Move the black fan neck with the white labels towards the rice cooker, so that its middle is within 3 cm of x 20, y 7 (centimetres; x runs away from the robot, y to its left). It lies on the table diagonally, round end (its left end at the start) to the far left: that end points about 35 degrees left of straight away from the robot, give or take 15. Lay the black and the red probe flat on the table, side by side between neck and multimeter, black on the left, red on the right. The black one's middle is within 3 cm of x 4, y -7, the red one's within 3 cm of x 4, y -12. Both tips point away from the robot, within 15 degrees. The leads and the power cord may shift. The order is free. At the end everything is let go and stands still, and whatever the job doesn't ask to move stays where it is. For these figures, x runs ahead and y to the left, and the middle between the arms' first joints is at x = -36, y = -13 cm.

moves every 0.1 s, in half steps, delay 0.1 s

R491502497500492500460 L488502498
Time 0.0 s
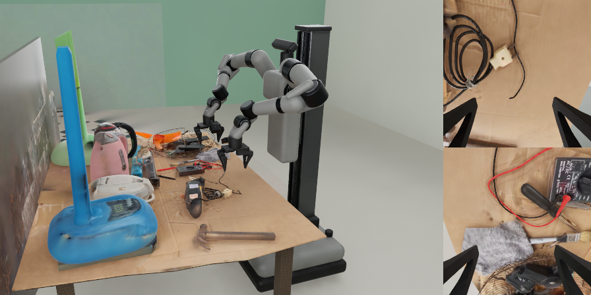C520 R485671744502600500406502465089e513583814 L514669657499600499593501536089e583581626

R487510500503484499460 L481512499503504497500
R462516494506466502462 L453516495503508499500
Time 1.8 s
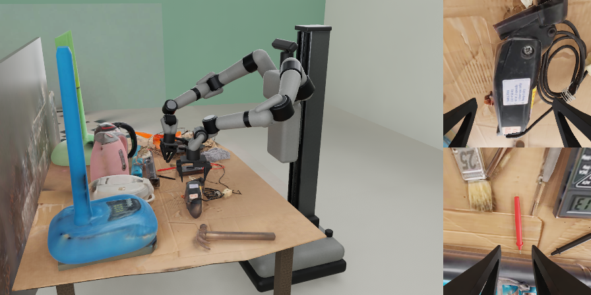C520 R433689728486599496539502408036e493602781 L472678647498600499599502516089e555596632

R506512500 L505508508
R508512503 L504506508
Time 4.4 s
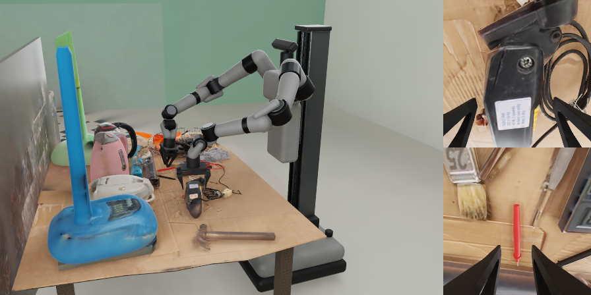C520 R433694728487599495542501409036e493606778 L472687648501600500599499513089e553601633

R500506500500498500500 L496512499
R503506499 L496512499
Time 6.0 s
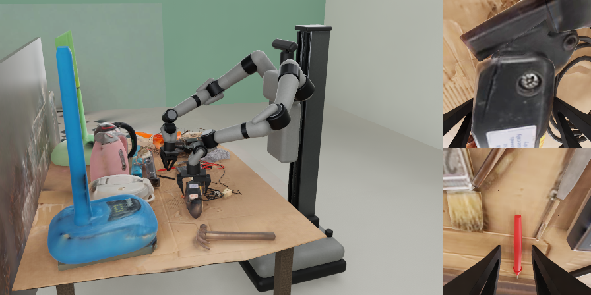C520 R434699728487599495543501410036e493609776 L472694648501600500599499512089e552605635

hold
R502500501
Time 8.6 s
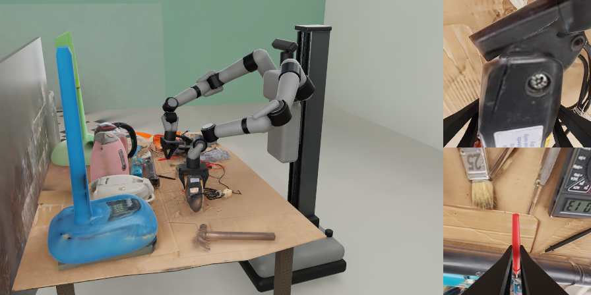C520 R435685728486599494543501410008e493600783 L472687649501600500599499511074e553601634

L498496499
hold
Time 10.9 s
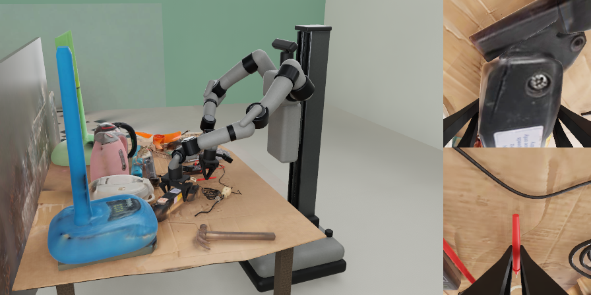C520 R482695690487599496535501406008e495609775 L455693635500600499591500459074e535608647

R477512500 L502508507
R479510499 L502506505
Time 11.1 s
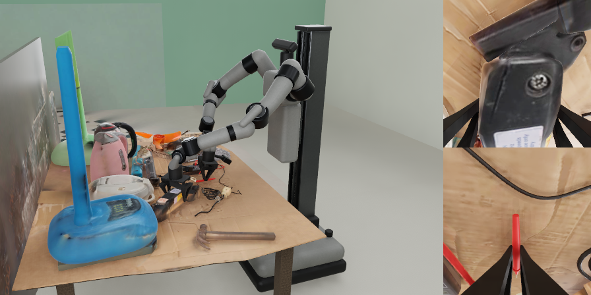C520 R481697691487599497535501406008e495610775 L455693635500600500591500459074e535608647

R485502495
R490498492
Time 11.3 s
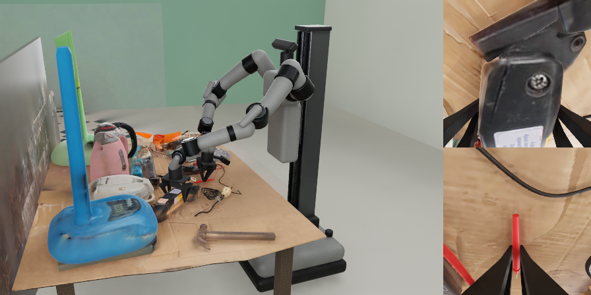C520 R480698692487599497535502406008e495610775 L455694635500600500591500459074e535608648

R493498491
R493498491
R493498491
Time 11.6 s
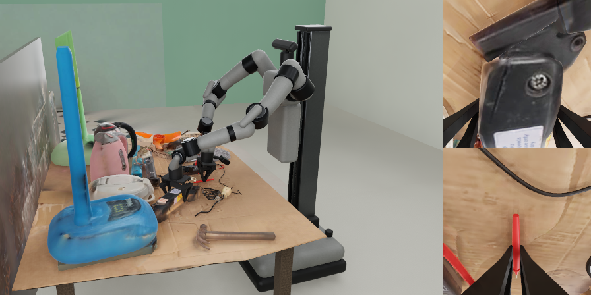C520 R480698692487599496535501406008e495610775 L455694636500600500591500458074e535608648

R495500496
R496500499
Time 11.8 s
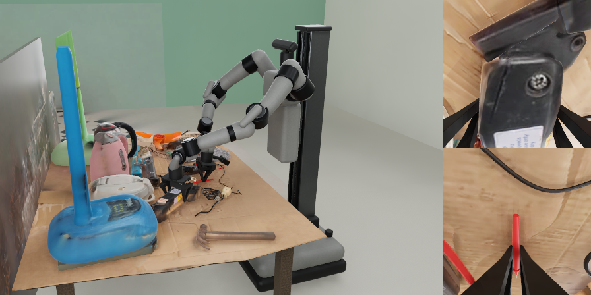C520 R479698691487599496535501406008e495610775 L455694636500600500591500458074e535608648

hold
hold
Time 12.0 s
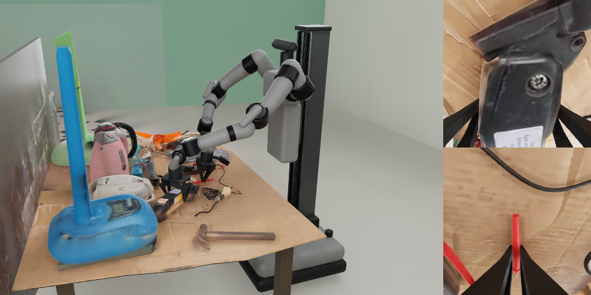C520 R479698691486599495535501406008e495610775 L455694636500600500591500458074e535608648

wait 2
R500500500500500500528 L500500500500500500516
R500500500500500500528 L500500500500500500516
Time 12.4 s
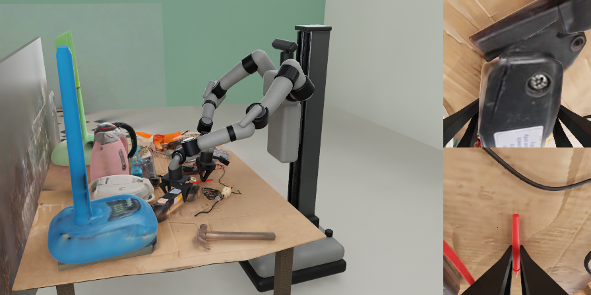C520 R479698691486599495535500406014e495610775 L455694636500600500591500458075e535608648

R500500500500500500522 L500500500500500500515
R500500500500500500505
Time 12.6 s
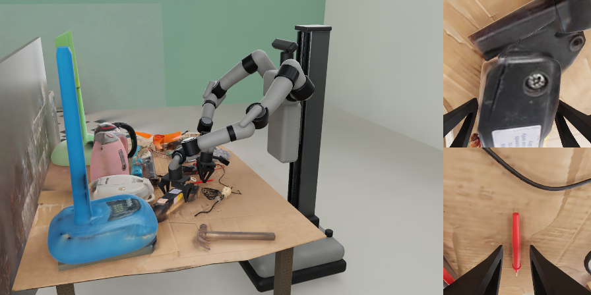C520 R479698691486599495535500406033e495610775 L455694636500600500591500458087e535608648

hold
hold
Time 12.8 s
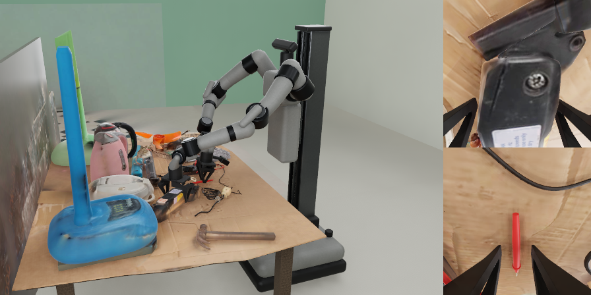C520 R479698691486599495535500406035e495610775 L455693636500600500591500458089e535608648

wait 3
R500488500 L500490500
R500474500 L500478500
R500442500 L498452499
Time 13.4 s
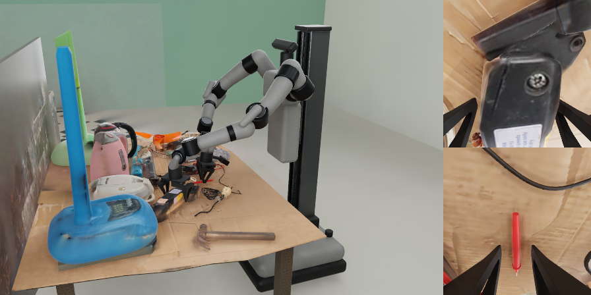C520 R479697690487599495535500407035e494609775 L454692637499600502590502457089e536607647

R498412499 L501430492
R486410503501504503500 L507422481
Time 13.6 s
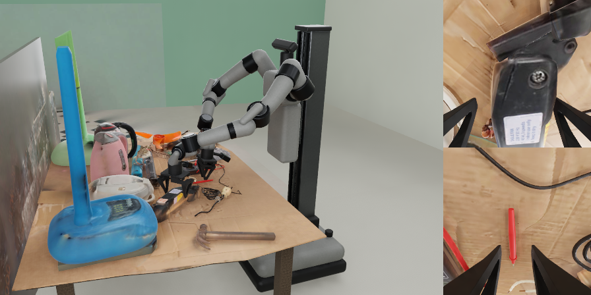C520 R480691690488599494536499407035e494607776 L454687638499600502590502457089e537605645

R481422510504508501500 L515424476
R455458520504522499500 L539446459
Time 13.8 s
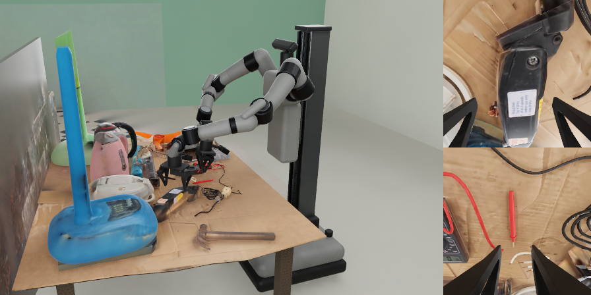C520 R479683690487599494534499406035e493602777 L454679637498600502590502457089e539601642

R425482524502536501500 L555462443
R400508536502550501500 L559474437497496497500
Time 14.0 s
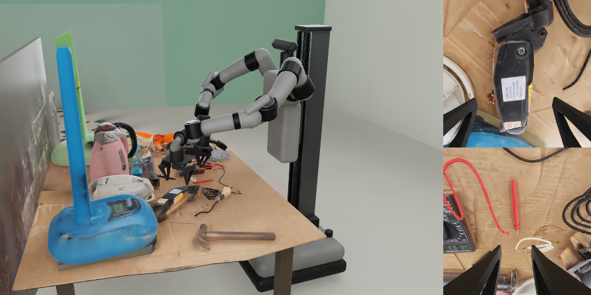C520 R474678690486599495527499404035e493600778 L458673634498600501590503456089e544597639

R389518542504558499500 L555480443
R392524539503558497500 L543484463
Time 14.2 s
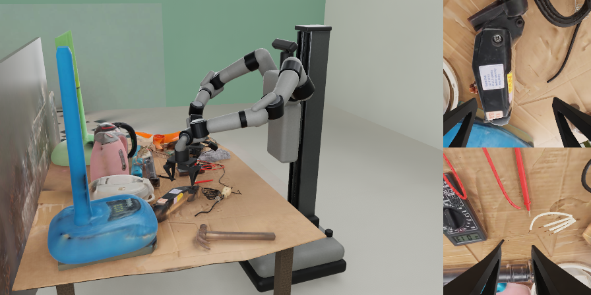C520 R461679694484599498508499400035e493600778 L463671627499600500591501458089e548595635

R404524531501552496500 L534484472
R427528518501542496500 L524490481
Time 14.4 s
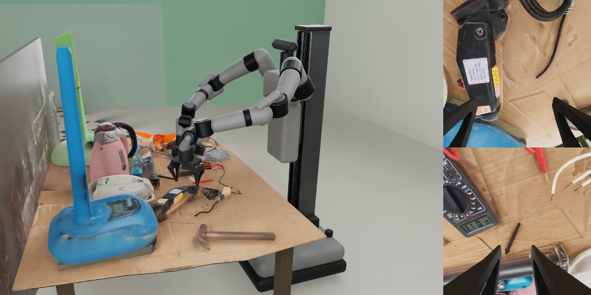C520 R448681699484599502486499401035e493602777 L468669624500600500591500458089e552593633

R441534515501536496500 L515496488
R462540512501526496500 L507498498
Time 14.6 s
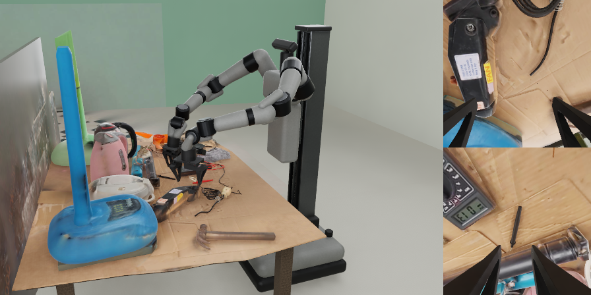C520 R440683701485599503472499404035e492604774 L470668622500600500591500459089e553592632

R474538507501518498500
R484528503501510498500
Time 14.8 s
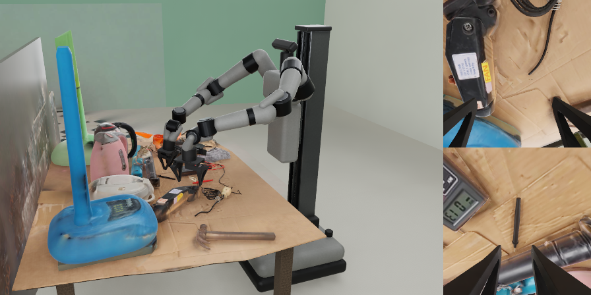C520 R436687702486599505464500407035e492607771 L470668621500600500591500458089e554592632

R490516498500506500500
R497506497
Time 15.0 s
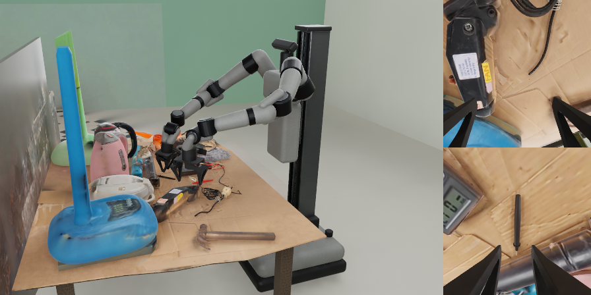C520 R434690703487599506460501408035e492608769 L470668621500600500591500458089e554592632

R501502496
hold
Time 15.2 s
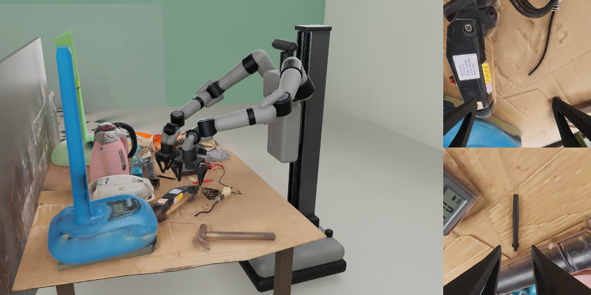C520 R434690702487599506460500408035e493609768 L470668622500600500591500458089e554592632

hold
R501504498
R503508499
R504512499
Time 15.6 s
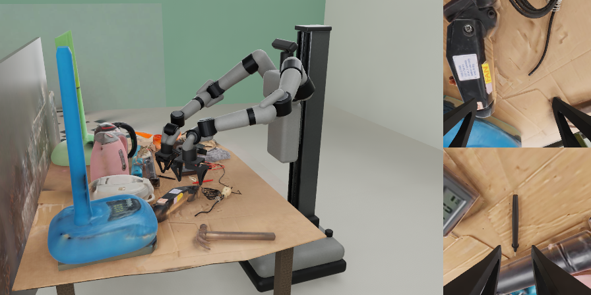C520 R434691702487599506460500408035e493609768 L470668622500600500591500458089e554592632

R504512501
R504512499
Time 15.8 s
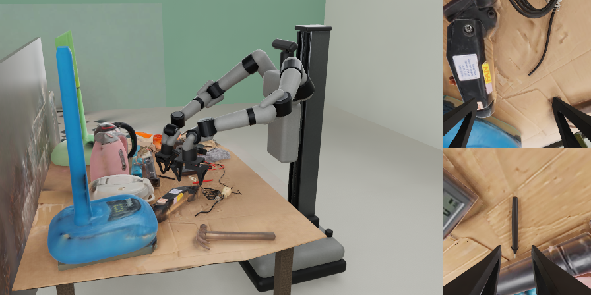C520 R434691702487599506460500408035e493609768 L470668622500600500591500458089e554592632

R504512499
R504512499
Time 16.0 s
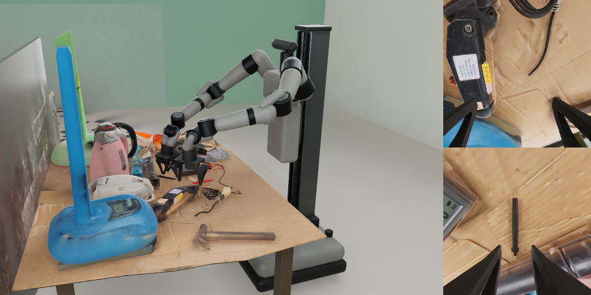C520 R435692702487599506460500408035e493610768 L470668622500600500591500458089e554592632

R504512499
R504512501
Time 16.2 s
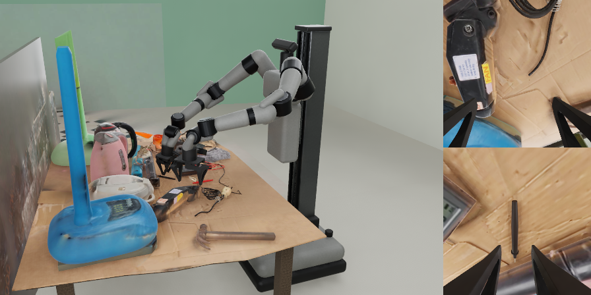C520 R435693702487599506460500409035e493610768 L470668622500600500591500458089e554592632

R504512499
R502512501
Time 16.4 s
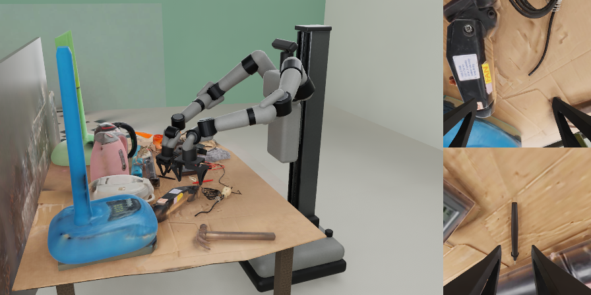C520 R435694702487599505460500409035e493611768 L470668622500600500591500458089e554592632

R503512499
R503512499
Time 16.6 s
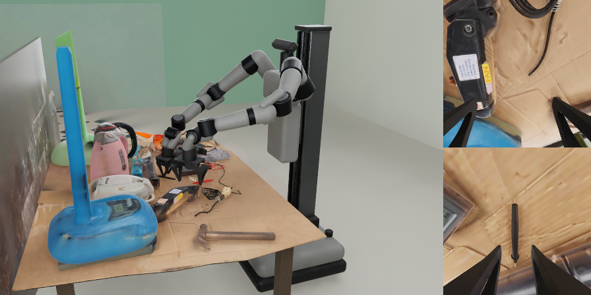C520 R435695702486599506459500409035e493611767 L470668622500600500591500458089e554592632

R503512499
R502514501
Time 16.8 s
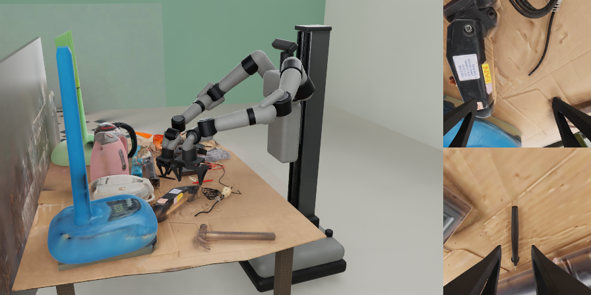C520 R435696702486599506459500409035e493612767 L470668622500600500591500458089e554592632

R504514499
R504512499
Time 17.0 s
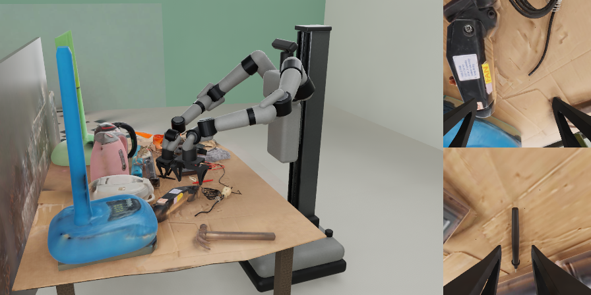C520 R435698702486599506459500409035e493612766 L470668622500600500591500458089e554592632

R503512497
R503512499
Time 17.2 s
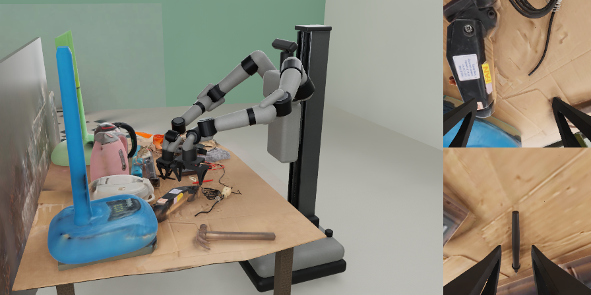C520 R435699702486599506459500409035e493613766 L470668622500600500591500458089e554592632

R500500500
hold
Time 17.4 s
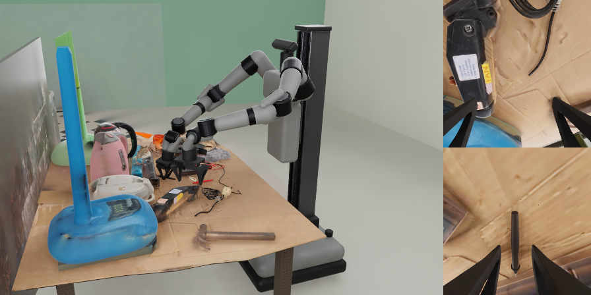C520 R435699702486599506459500409036e493613765 L470668622500600500591500458089e554592632

hold
hold
R500500500500500500464
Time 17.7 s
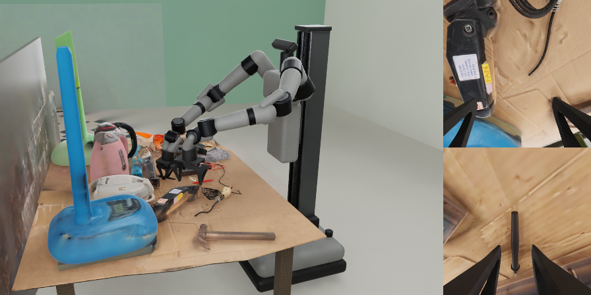C520 R435699702486599506459500409036e493613765 L470668622500600500591500458089e554592632

R500498500500500500464
R500498500500500500479
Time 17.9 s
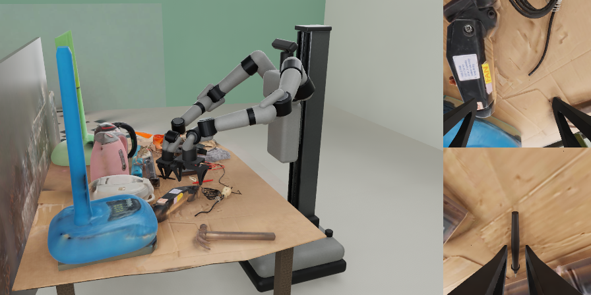C520 R435699702486599506459500409008e493613765 L470668622500600500591500458089e554592632

R500498500500500500493
R501498498500500500493
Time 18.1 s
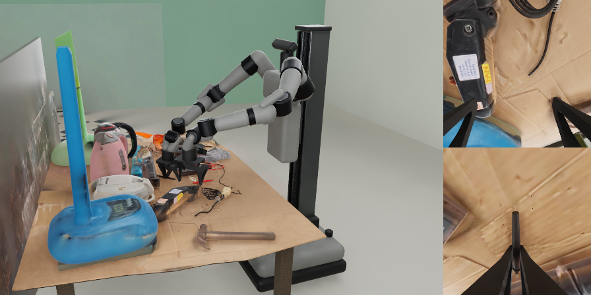C520 R435699702486599506459500409008e493613765 L470668622500600500591500458089e554592632

R501498498500500500493
R506474502
R513450505
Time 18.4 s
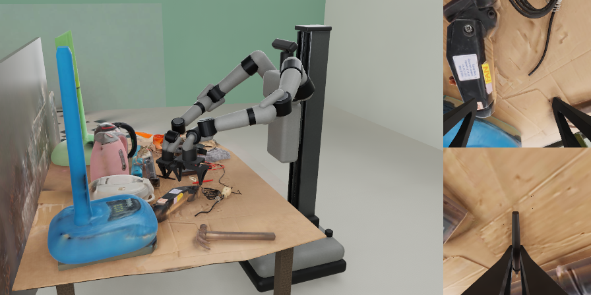C520 R435698702487599506459500409008e493612766 L470668622500600500591500458089e554592632

R514434507
R508432514
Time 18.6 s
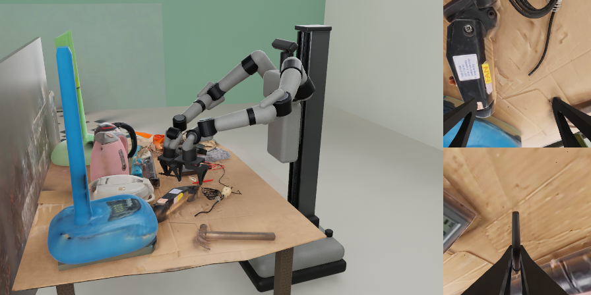C520 R437693701487599504460499408008e493610769 L470668622500600500591500458089e554592632

R504460512
R502488511
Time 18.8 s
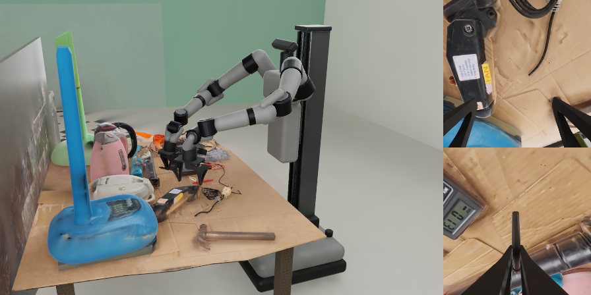C520 R437685702485599504460498408008e493607772 L470668622500600500591500458089e554592632

R504502508
R506504507
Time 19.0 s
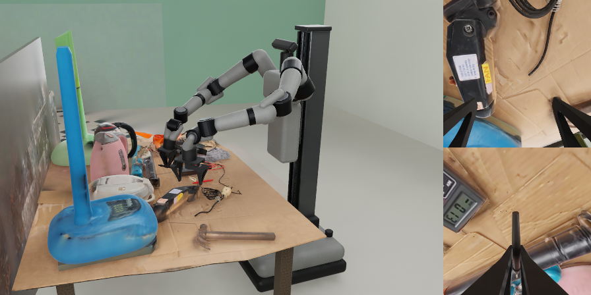C520 R437685702485599504460498408008e493606773 L470668622500600500591500458089e554592632

R505502504
R505502504
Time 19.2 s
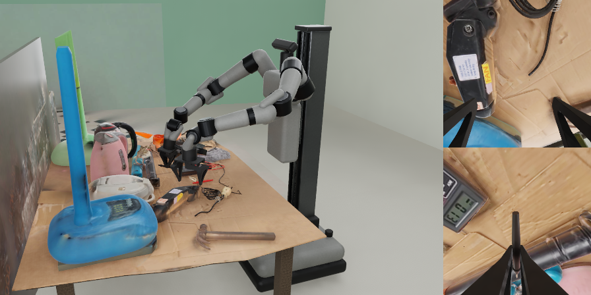C520 R437685702485599505460499409008e493606773 L470668622500600500591500458089e554592632

R504502501
hold
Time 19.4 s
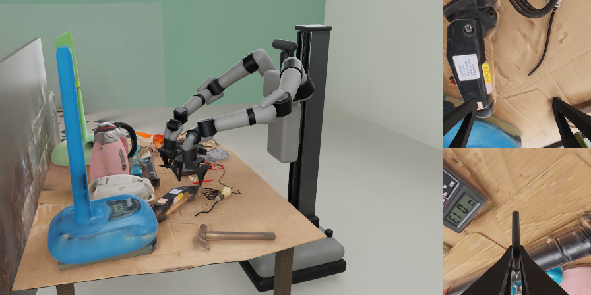C520 R437686702486599505460499409008e493606773 L470668622500600500591500458089e554592632

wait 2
R512494496500496500492
R522488491500490500492
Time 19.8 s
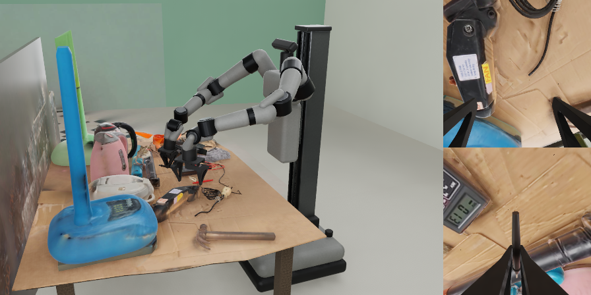C520 R439686702486599505460499408008e493606773 L470668622500600500591500458089e554592632

R546474479500478500492
R562458470500468500492
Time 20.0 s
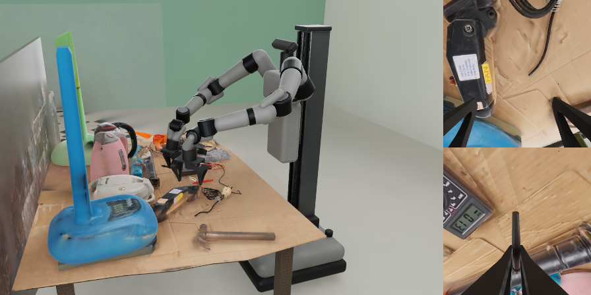C520 R442685701486599505464500407008e493606774 L470668622500600500591500458089e554592632

R587464455499456502492
R596480452499452502492
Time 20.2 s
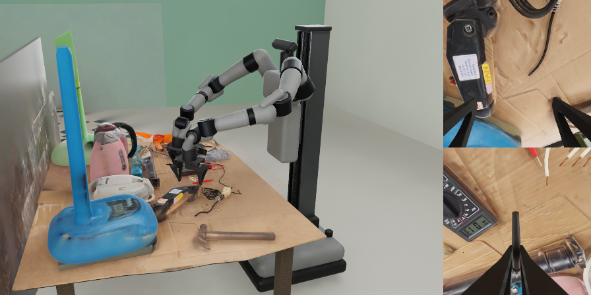C520 R450681697486599503476500403008e493603776 L470668622500600500591500458089e554592632

R605496451500450500492
R599498451499450502492
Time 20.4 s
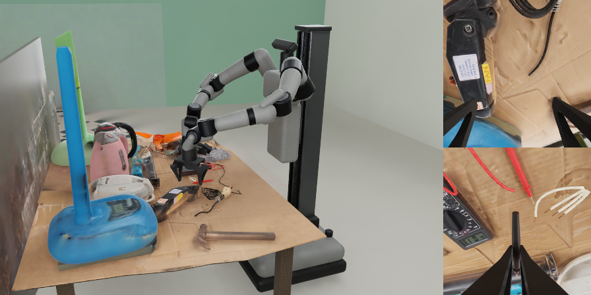C520 R461680693487599501493500400008e493602776 L470668622500600500591500458089e554592632

R591496448497452503492
R586492444495454502492
